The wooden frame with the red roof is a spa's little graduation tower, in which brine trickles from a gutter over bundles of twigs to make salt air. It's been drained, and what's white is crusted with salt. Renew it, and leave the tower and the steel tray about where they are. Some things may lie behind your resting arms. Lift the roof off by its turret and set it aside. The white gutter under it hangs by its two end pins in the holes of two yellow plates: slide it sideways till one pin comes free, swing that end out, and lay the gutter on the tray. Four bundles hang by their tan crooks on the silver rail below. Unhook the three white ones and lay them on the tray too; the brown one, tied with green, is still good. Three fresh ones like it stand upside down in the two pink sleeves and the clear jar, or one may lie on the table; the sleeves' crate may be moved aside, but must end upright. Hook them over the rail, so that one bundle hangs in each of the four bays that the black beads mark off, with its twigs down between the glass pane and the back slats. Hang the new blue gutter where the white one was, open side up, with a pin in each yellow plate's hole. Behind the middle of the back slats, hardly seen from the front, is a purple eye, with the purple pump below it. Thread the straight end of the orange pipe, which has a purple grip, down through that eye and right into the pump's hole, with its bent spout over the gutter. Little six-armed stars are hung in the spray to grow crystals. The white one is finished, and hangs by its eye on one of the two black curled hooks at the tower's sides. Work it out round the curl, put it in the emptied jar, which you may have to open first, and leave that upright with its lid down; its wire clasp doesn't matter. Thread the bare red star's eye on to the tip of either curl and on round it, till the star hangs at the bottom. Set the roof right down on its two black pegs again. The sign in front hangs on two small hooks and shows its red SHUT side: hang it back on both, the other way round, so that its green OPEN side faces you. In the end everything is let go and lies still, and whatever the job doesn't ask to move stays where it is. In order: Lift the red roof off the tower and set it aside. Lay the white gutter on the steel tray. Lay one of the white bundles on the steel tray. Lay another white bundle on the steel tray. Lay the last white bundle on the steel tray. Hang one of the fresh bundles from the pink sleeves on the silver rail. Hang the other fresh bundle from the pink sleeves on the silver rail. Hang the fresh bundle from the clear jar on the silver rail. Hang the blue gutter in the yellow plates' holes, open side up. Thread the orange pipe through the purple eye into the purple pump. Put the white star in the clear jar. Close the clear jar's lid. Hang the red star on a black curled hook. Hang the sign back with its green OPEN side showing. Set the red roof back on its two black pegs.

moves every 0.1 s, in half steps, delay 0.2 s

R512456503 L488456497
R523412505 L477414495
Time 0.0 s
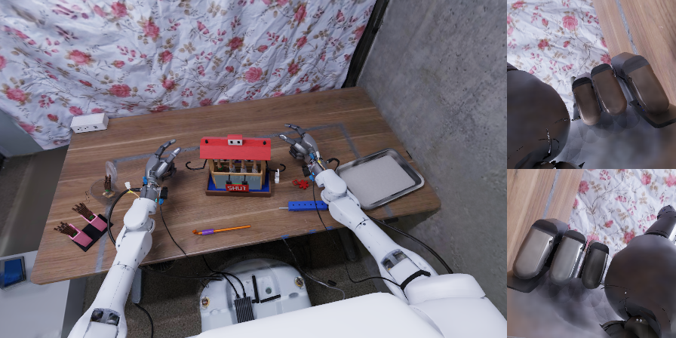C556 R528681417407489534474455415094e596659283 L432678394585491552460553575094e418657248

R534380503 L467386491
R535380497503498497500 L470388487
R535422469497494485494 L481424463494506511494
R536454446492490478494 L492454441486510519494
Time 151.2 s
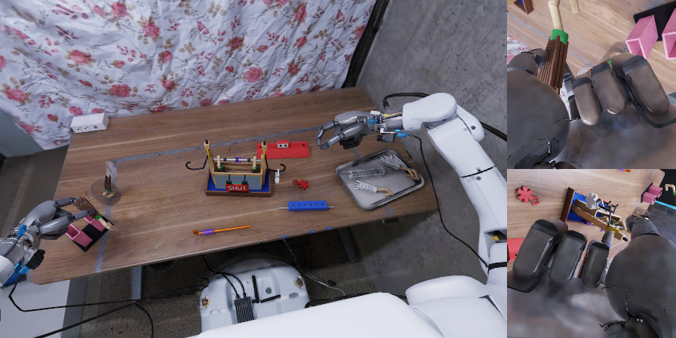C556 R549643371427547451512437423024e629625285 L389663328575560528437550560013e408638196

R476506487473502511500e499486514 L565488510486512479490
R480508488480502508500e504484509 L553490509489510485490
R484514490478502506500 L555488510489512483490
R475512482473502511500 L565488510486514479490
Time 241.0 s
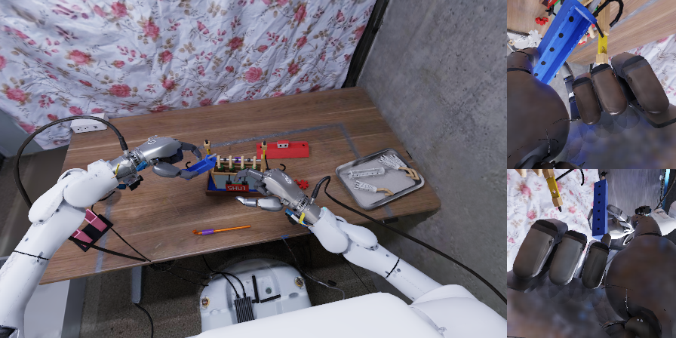C556 R492651336406532507512554417036e618651256 L460651356546589500511494599027e391627241

R510508502 L545506528505504536490
L555506528503504535490
L562504528503506535490
L569504529505506536490
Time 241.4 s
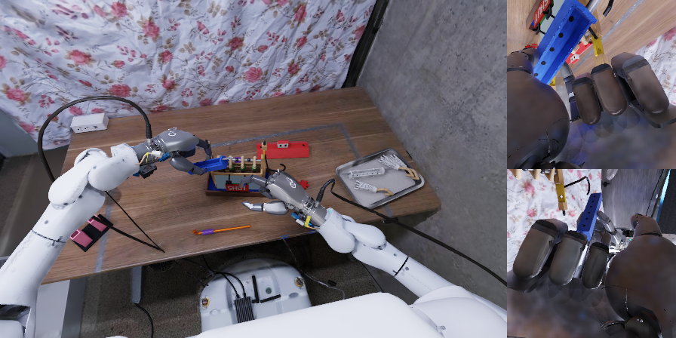C556 R495654336408538509516558420036e620649256 L466654361519598501514496599027e393627252

L575506533505506536490
L554500516502504519490
L548498513501504515490
L539506521501502523490
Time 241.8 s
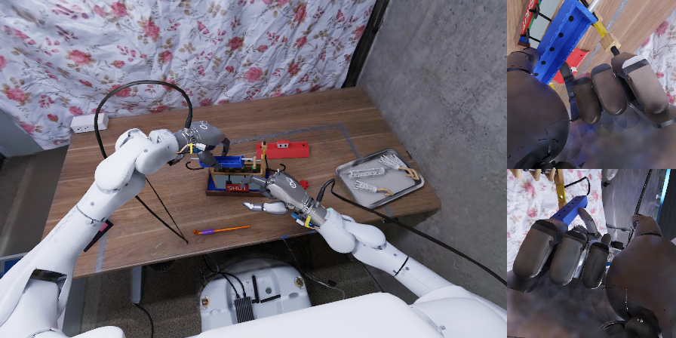C556 R495654336408538509516558420036e620649256 L478656366497600503518498598027e399629267

L549506519500504520490
L534504513501502513490
L523508509500502508490
L517514508500500508490
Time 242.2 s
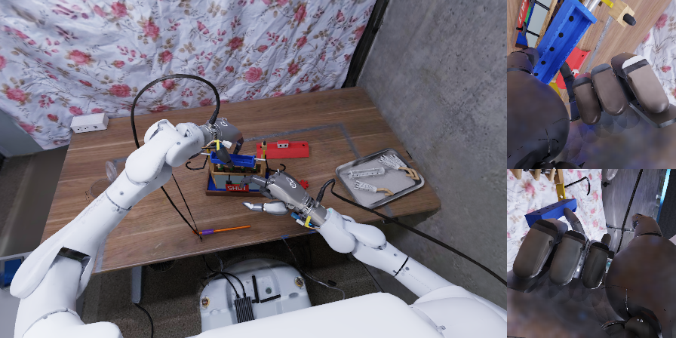C556 R495654336408538509516558420036e620649256 L485658370484599503519500598027e405630277

L515514507500500508490
L513512505e505488515
L511512506501500504490e501486515
L507512508501500506490
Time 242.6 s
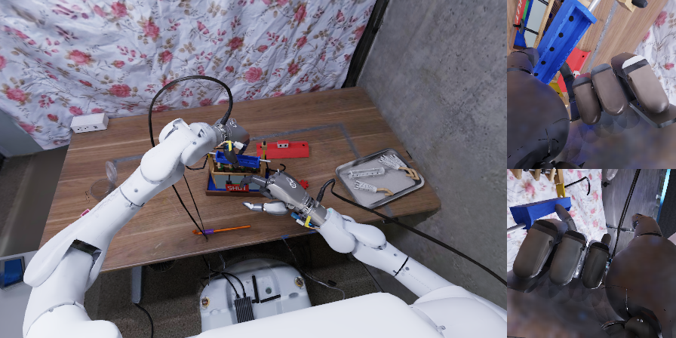C556 R495654336408538509516558420036e620649256 L488660371480598503519501598027e408630281

L507512506501500506490
L507508506
L503504503
hold
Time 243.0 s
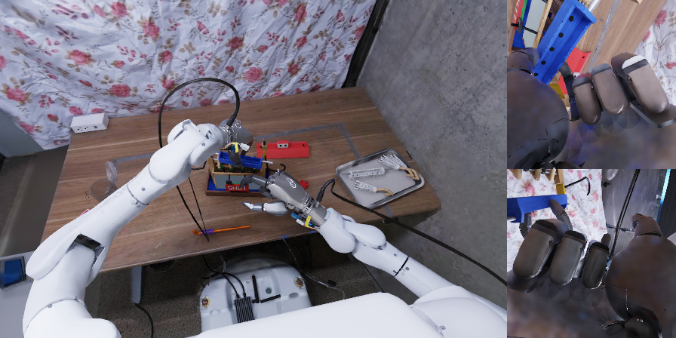C556 R495654336408538509516558420036e620649256 L490662372476597504520501598027e409629283

hold
hold
hold
hold
hold
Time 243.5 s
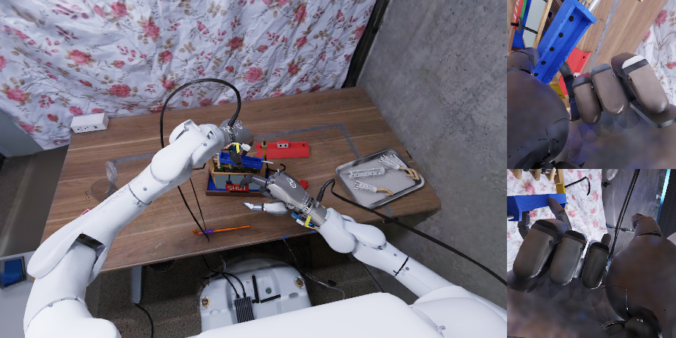C556 R495654336408538509516558420036e620649256 L489662372476597504519501598027e409629283

L500508508
L501512515502500502490
L501514515
L502508509
L500506508
L502508511502500498490
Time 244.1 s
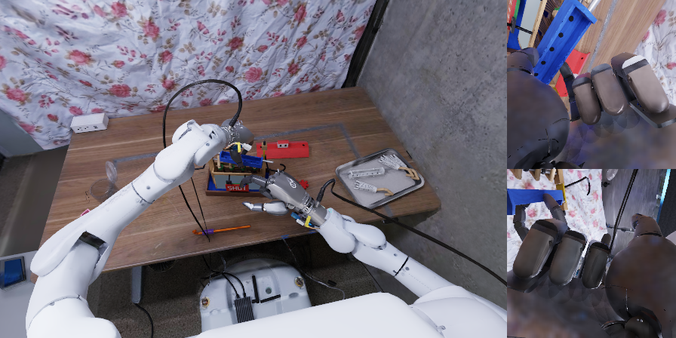C556 R495654336408538509516558420036e620649256 L489665375475597504519500598027e410629284

L502510511
L502512509502500500490
L503512507
L502508500e498494502
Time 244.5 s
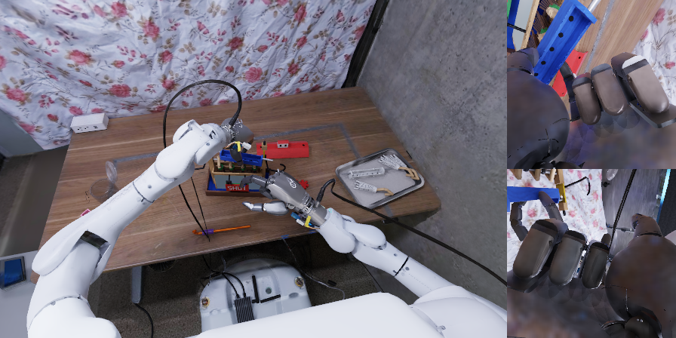C556 R495654336408538509516558420036e620649256 L489665377475597506519498598027e411629284

L500506498e496494501
hold
hold
hold
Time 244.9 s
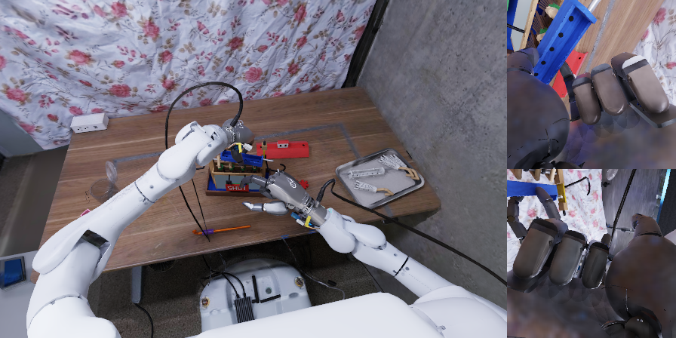C556 R495654336408538509516558420036e620649256 L490667377475597506519499598027e411629284

L493498503
L487498503502500500490
L489498504
L489500502
L487500501
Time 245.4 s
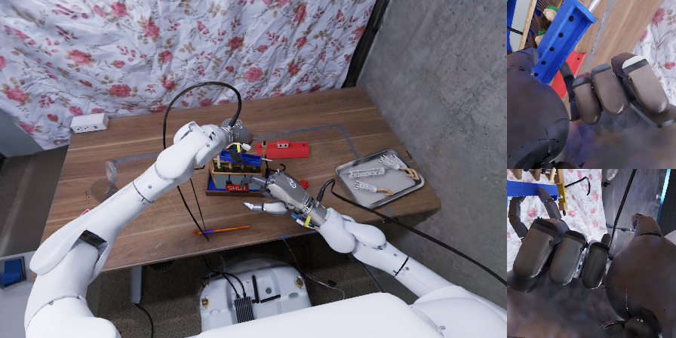C556 R495654336408538509516558420036e620649256 L488666378475597507519498598027e410628284

L483500502
L485502505
L480502506500496500490
L478502506
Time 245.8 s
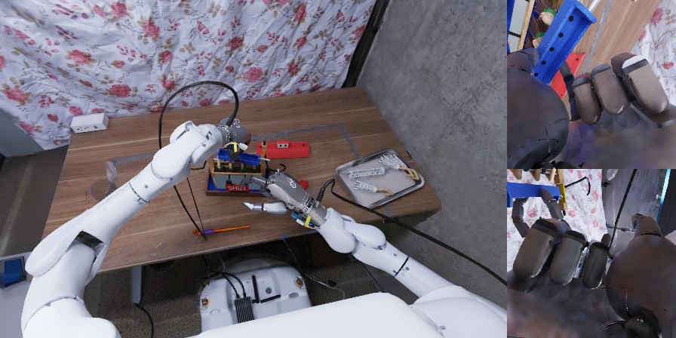C556 R495654336408538509516558420036e620649256 L487666378475597507520498598027e409628283

L483502504500496500490
L483502504
L483502504500494500490
L484502509500490500490
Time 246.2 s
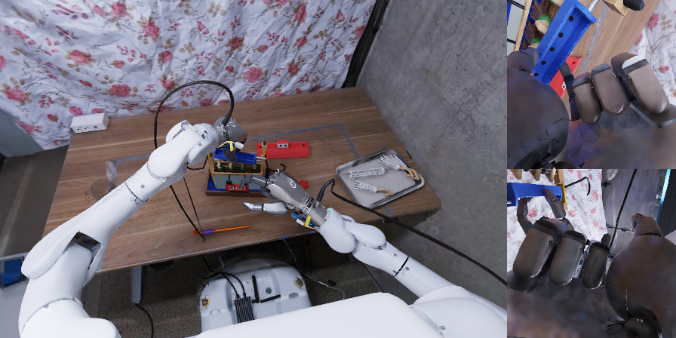C556 R495654336408538509516558420036e620649256 L483666379475597507517497598027e408627282

L488502508500488500490
L494502507498488500490
L501502506498488500490
L503502507500486500490
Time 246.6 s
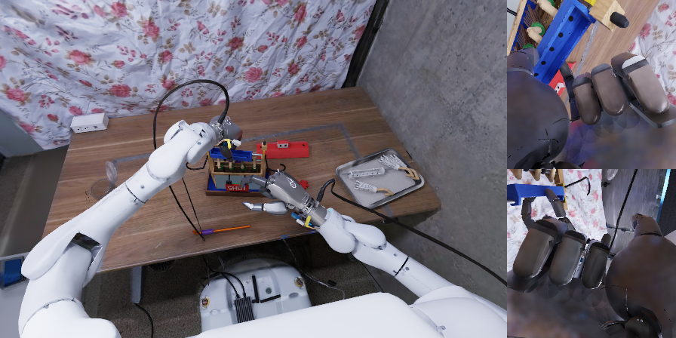C556 R495654336408538509516558420036e620649256 L480666381474597505509497600027e408628282

L503502507500486500490
L505502503498494500490
L506502499
hold
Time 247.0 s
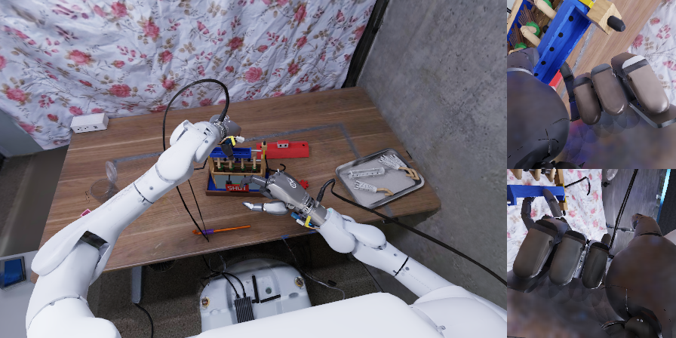C556 R495654336408538509516558420036e620649256 L480666383474597503501497600027e411629284

hold
hold
L506502499
L511500498502498500490
L515500499
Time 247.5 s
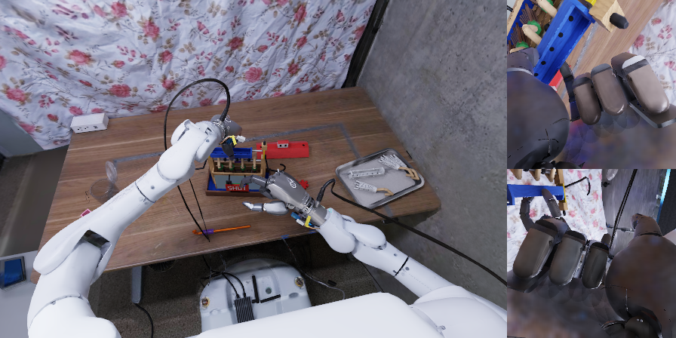C556 R495654336408538509516558420036e620649256 L481666383474597502501498600027e411629284

L519502498
L515500497
L513500499
L513500499
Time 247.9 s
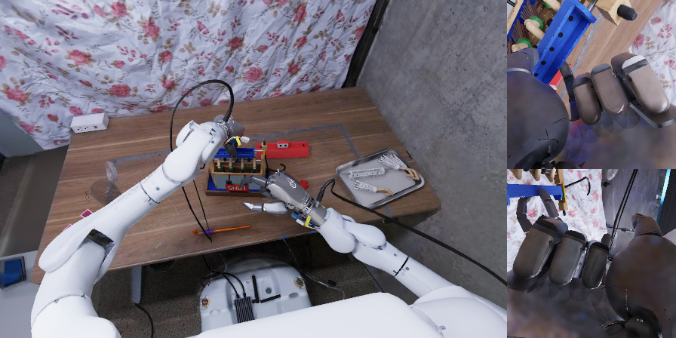C556 R495654336408538509516558420036e620649256 L483666383474596503500497600027e413630285

L511500498e498488508
L506500499e495488505
L500500500
hold
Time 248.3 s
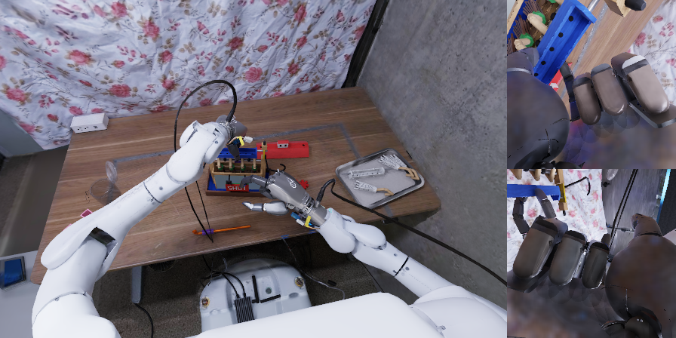C556 R495654336408538509516558420036e620649256 L485666383474596503500497600027e413629286

hold
hold
L500500500500500500505
hold
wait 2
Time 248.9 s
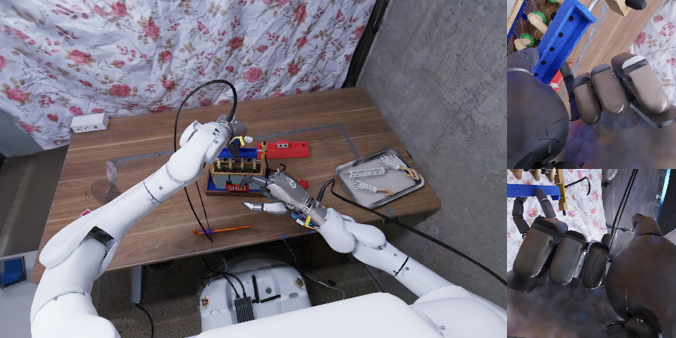C556 R495654336408538509516558420036e620649256 L485666383474596503500497600027e413629286

hold
L500500500500500500514
L500500500500500500514
L500500500500500500507
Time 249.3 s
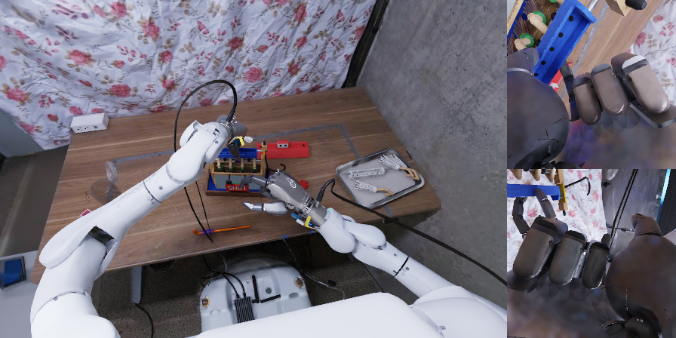C556 R495654336408538509516558420036e620649256 L485666383474596503500497600029e413629286

hold
hold
hold
L502488500500500500513
L506478499500500500513
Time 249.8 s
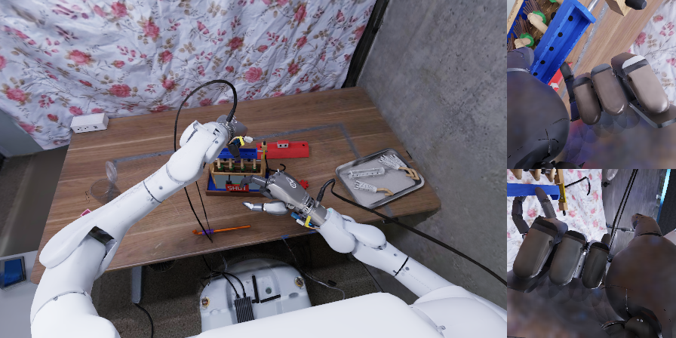C556 R495654336408538509516558420036e620649256 L485666383474596503500497600036e413628287

L511444494500500498505
L514418491501500494500
L490424479505498485500
L467448462505496477500e440488448
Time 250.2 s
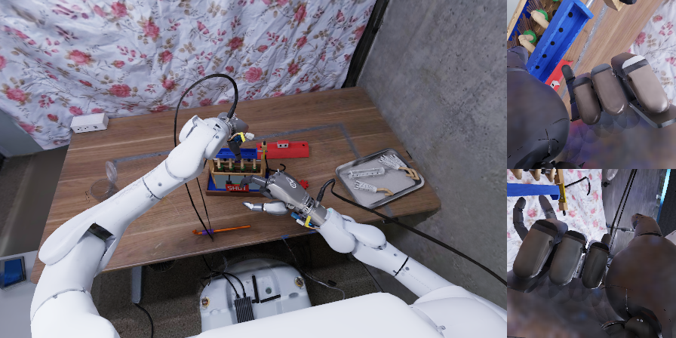C556 R495654336408538509516558420036e620649256 L486658381475597502500498600048e411626286

L454472457501494476500e436492435
L454498457503494478494
L453518453504494474494
L452534449499496475500
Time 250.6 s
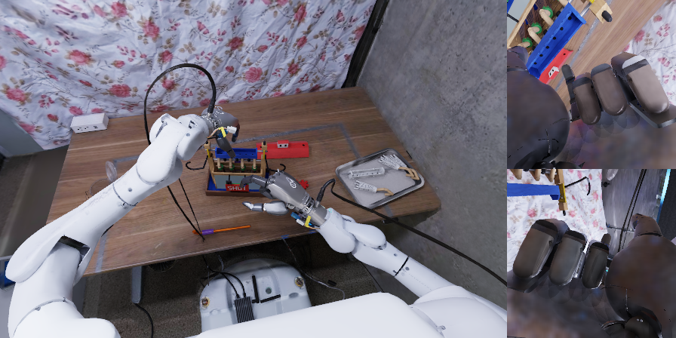C556 R495654336408538509516558420036e620649256 L481650374492600504497495600046e402624276

L451542453499496477500
L452546455501494478500
L451552453501494478500
L467538464499496487500
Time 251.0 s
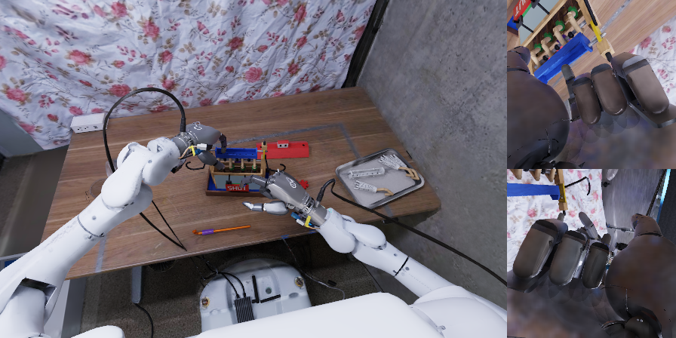C556 R495654336408538509516558420036e620649256 L472656364511599505494495600044e393625257

L466542466498496489493
L467544462500498482493
L455562453498496479500
L464550468499496487500e501500441
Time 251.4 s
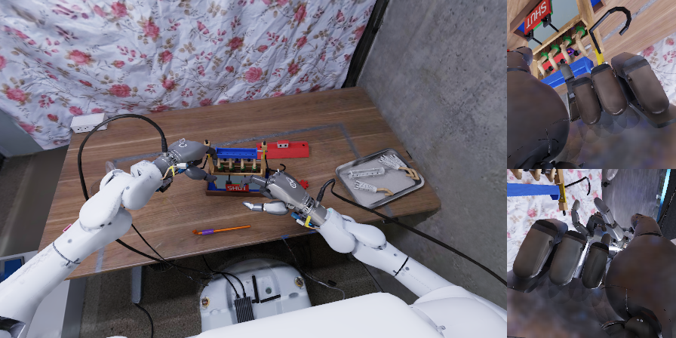C556 R495654336408538509516558420036e620649256 L467663357524597506492495600036e389623242

L466552466498496489500e508514444
L467550462500496482500
L456564456496496479500
L466552466497496487500e514524456
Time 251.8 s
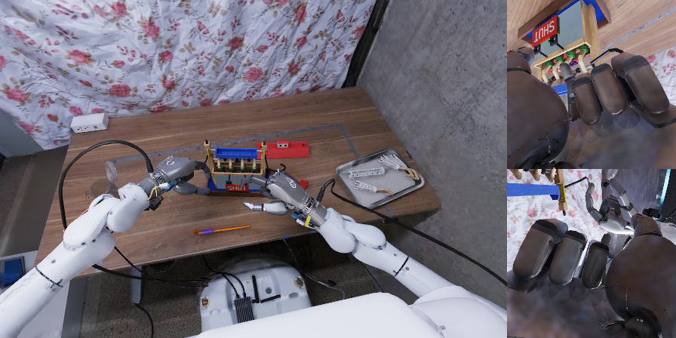C556 R495654336408538509516558420036e620649256 L461671351536593508490495599036e389622230

L468552467496496489495e522542454
L469550465500496480495
L459562461500496480500
L470550469497496487500
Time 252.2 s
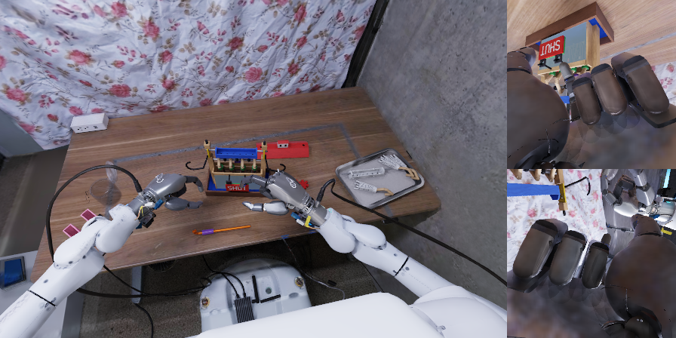C556 R495654336408538509516558420036e620649256 L455680344547588509488496599031e391625222

L472548469497496487500e520530476
L469550465500496482500e523536478
L461560463498494479500
L471548471499496487500
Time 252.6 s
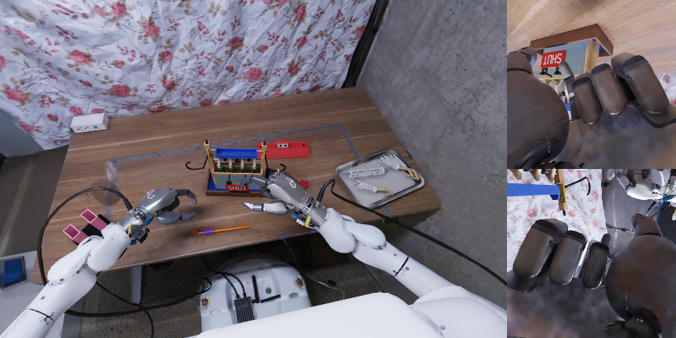C556 R495654336408538509516558420036e620649256 L450689338557582510486497599031e394630217

L478540477498498489500
L480530479501498488500
L479532481500498490500
L485528484499498494500
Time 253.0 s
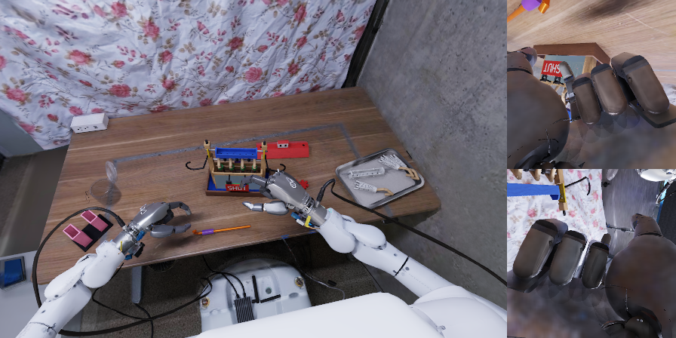C556 R495654336408538509516558420036e620649256 L445697333564576511484499599031e397634216

L488522489499498494500
L490516492
L491514492499498496500
L491512492
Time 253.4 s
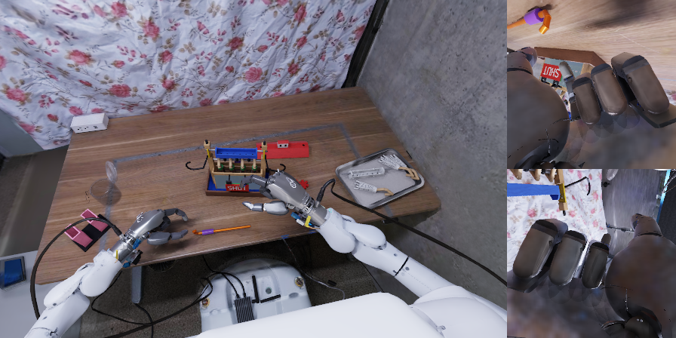C556 R495654336408538509516558420036e620649256 L442701330567573511484500599031e399637216

L493514492501500496500
L493512492501500494500
L495510497
L496506499
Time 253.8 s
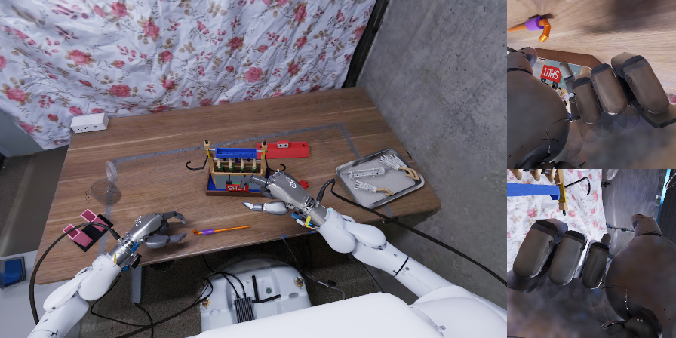C556 R495654336408538509516558420036e620649256 L441703328570571512483500599031e400639217

hold
hold
hold
L514516503
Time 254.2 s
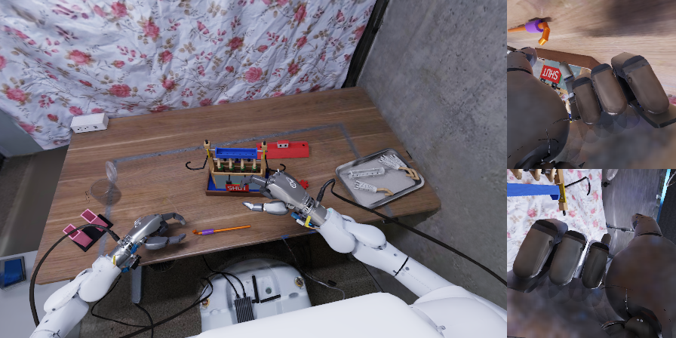C556 R495654336408538509516558420036e620649256 L441704328570570512483500599031e401641218

L525528507498502502500
L528528510
L520522511
L511512504
L507510504
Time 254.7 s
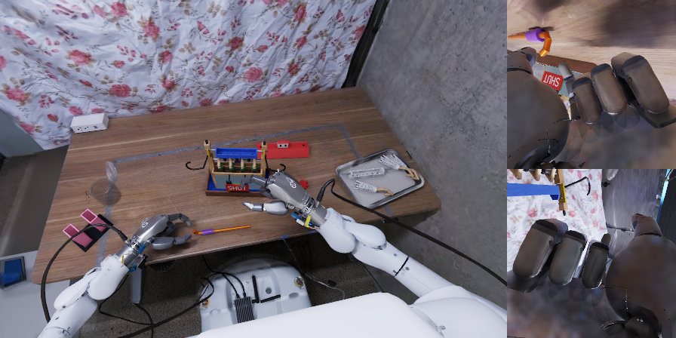C556 R495654336408538509516558420036e620649256 L446709330570571510484501599031e402643219

L509512504
L512512503
L510512502
L510512502
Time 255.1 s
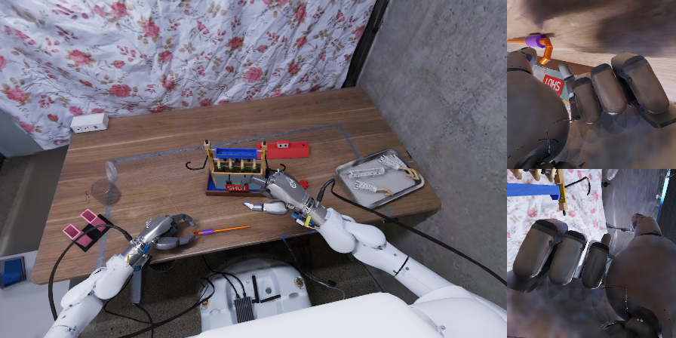C556 R495654336408538509516558420036e620649256 L448711330570571510484501599031e404645220

L510512502
L508508502
L503504503
hold
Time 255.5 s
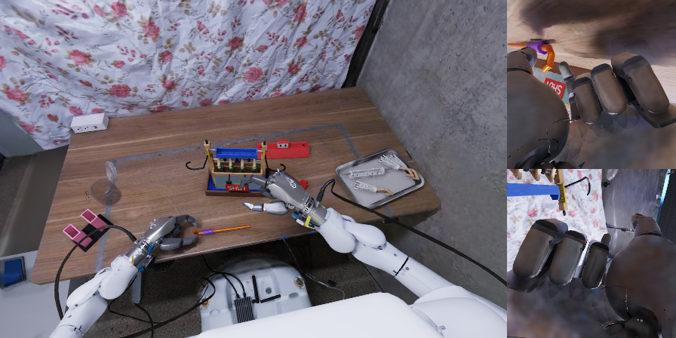C556 R495654336408538509516558420036e620649256 L450713330570571510484501599031e405646221

hold
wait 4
L500500500500502500471
L500500500500502500471
hold
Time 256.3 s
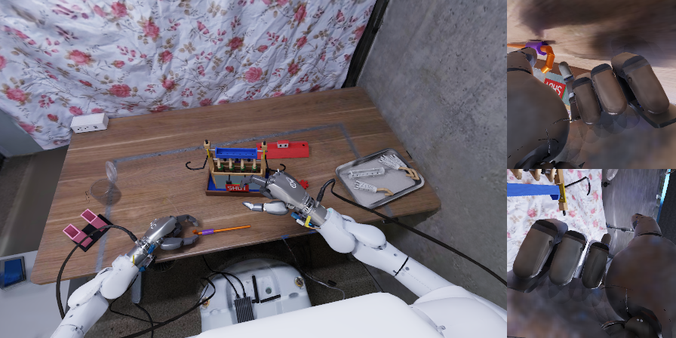C556 R495654336408538509516558420036e620649256 L449713331570571510484501599005e405647221

hold
hold
hold
hold
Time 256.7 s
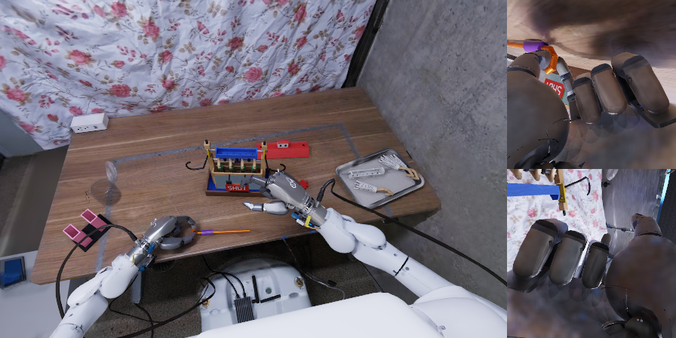C556 R495654336408538509516558420036e621648257 L450713331570571510485501599005e404646221

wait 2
R503490523493502494500 L500470500
R506480546485504486500 L500440500
R507470555487504483500 L498430498
R505464554490502481500 L504432501503504505498
R504464558488504481500 L507432506504506509498
R504464556489504483500 L508432510504504509498
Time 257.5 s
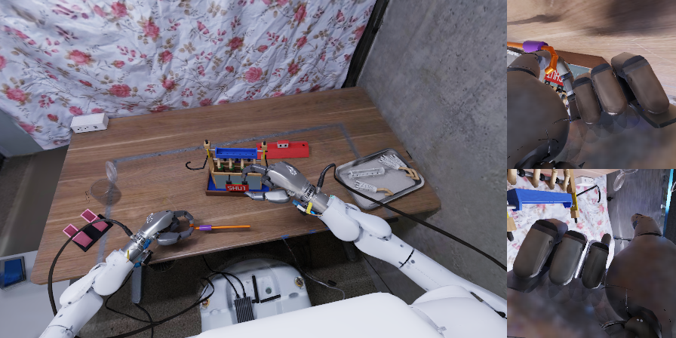C556 R496652345413550505520544413036e623646261 L450701331569571510485501599005e401640217

R504466556489504483500 L511434515508508512498
R505470562487504483500 L516436520509510516498
R505468562487504483500e486498556 L514434528511510517498
R502472566487504483500e480498563 L516432530512512519498
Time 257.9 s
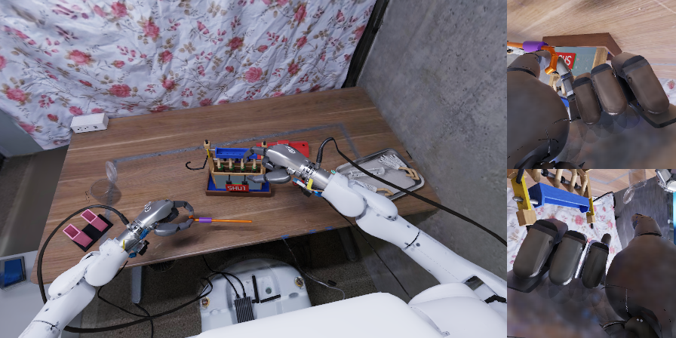C556 R498648357421561501522531407036e623643270 L452688335564576510490495599005e396633217

R501474570487504485500 L518432532512512519498
R501480570489504485500 L517430534512512519498
R500494574489504485500 L516432532512512519498
R498502575487504485500 L516432532512512519498e495496525
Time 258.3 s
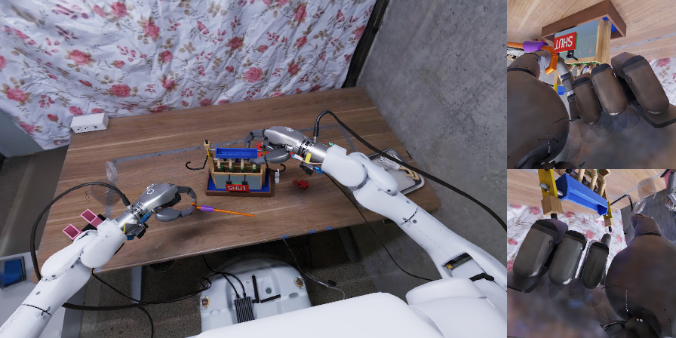C556 R499646369429570496523517404036e619642283 L455675340554583511499488599005e393629221

R498508577485504484500 L515432534512510519498e496502528
R494514574488502487500 L517426536513510517498
R495522571490502488500 L517428536515512517498
R495530569490504488500 L517432534515512517498
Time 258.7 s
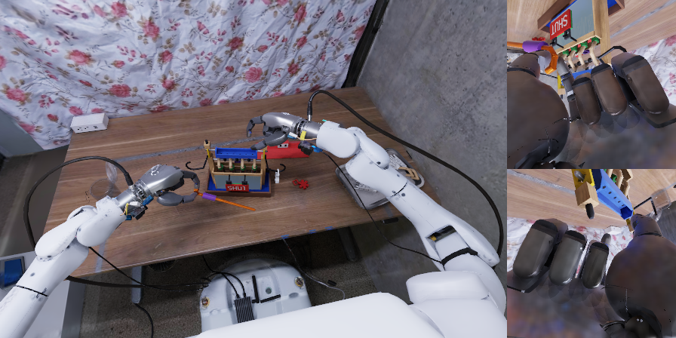C556 R499650383437577490521505402036e613639296 L458663346544589513509481598005e391627226

R495516542493502494500e469500532 L512458521508506512498e500506527
R494520538495500495500e468502526 L512456521508506512498e502508529
R492534547493500492500 L514446528509508514498
R493544560491502492500 L517430534513512517498
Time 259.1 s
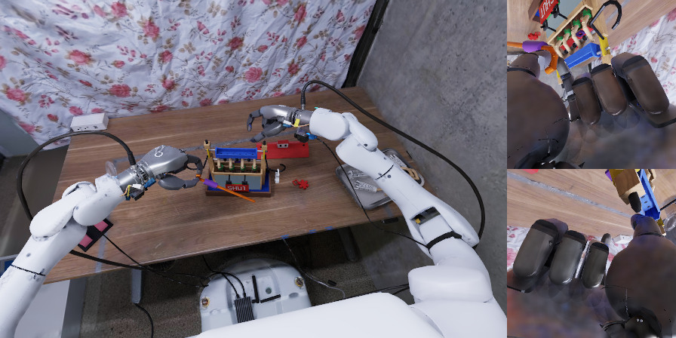C556 R499655393442580486520498402036e607638304 L461655351535592515518477596005e390626234

R494524536495502495500 L511456523510508510498
R495528532497502497500 L511456523510508510498
R492542539497500497500 L515454526509508514498
R493554543495500495500 L516442532511510515498
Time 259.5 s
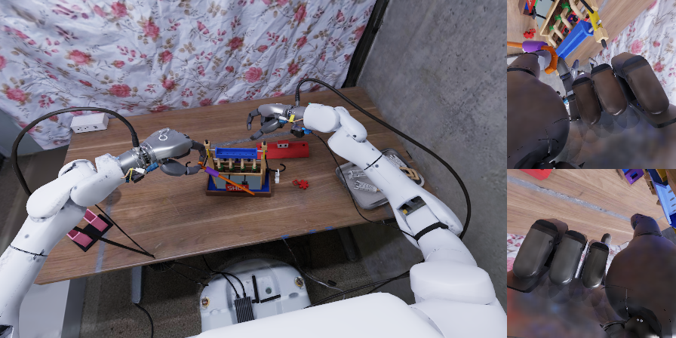C556 R498662402445582484519493402036e601637310 L463646355528594519526474593005e390625242

R493534531 L512456521508508510498
R495524525498500498500 L506478511505502505498
R495524525 L501494504
R495524523498502498500
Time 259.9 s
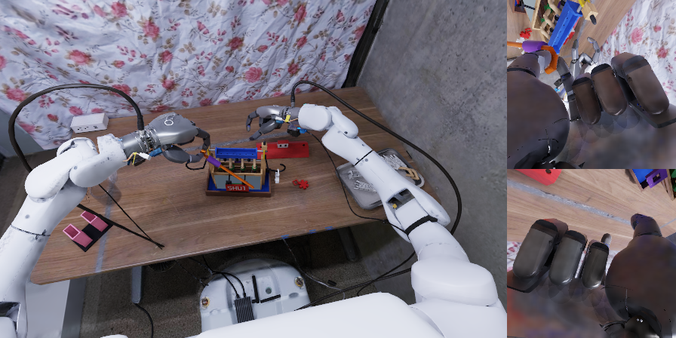C556 R497671408447583482518490402036e596637313 L465637360521595523532471590005e390623248

R496520520
R495512515
R497510514498500500500
R496510511
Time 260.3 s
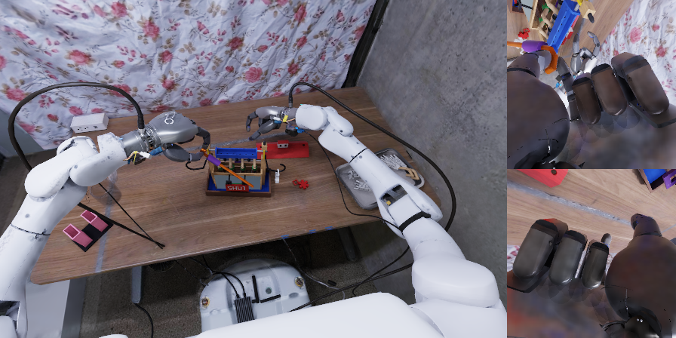C556 R497676412447583481517489402036e592636315 L466637360521595523532471590005e390623249

R496508511
R496510509
R497508512500500498500
R496504507
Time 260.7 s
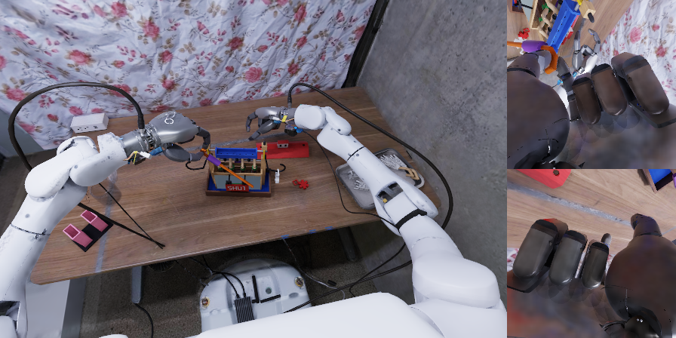C556 R497678414448583480517488402036e590636317 L466637360521595523532471590005e390623249

R495498503
R496498501
hold
hold
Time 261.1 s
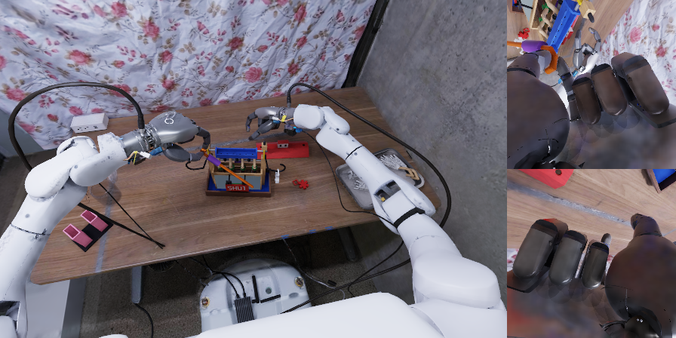C556 R497679415448583480517487402036e589635317 L466637360521595523532471590005e390623249

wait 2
L514498493507510508498
L527498487515520517498
L538492486518526520498
L538488486518526520498
